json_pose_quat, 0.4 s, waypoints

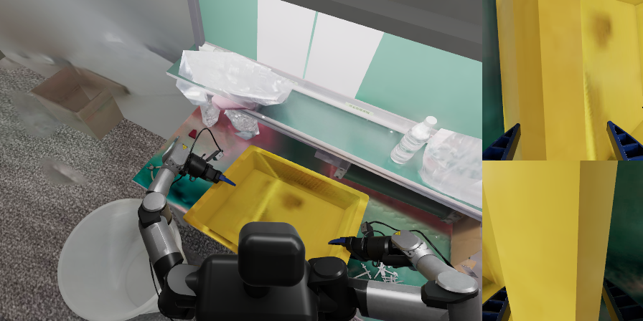R 194 -334 92, 21 54 -81, -36 -73 -58, 72. L 465 115 115, -14 -75 -64, -42 -54 72, 74. Camera -97 26 1246, 52 3 -85, 3 -100 -1
{"right": {"position": [0.194, -0.334, 0.092], "rotation": [0.303, -0.928, 0.211, -0.046], "gripper": 0.072}, "left": {"position": [0.465, 0.115, 0.115], "rotation": [0.421, 0.878, -0.226, 0.032], "gripper": 0.074}}

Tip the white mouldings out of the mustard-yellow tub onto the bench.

{"right": {"position": [0.177, -0.363, 0.135], "rotation": [0.286, -0.924, 0.231, -0.109], "gripper": 0.102}, "left": {"position": [0.466, 0.163, 0.144], "rotation": [0.427, 0.878, -0.197, 0.091], "gripper": 0.102}}
